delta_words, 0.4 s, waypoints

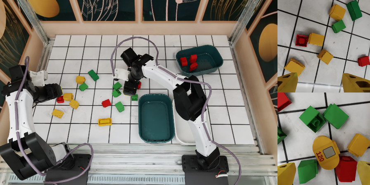R -60 878 527, -32 94 14, 13 -10 99, 75. L -391 794 433, 14 88 46, 95 -25 20, 53. Camera 964, -1 88 48, 100 1 0

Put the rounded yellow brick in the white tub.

R left 10 down 74 near 3 tipnear 2 cw 2 tipright 1 open 1 L tipaway 0 open 1
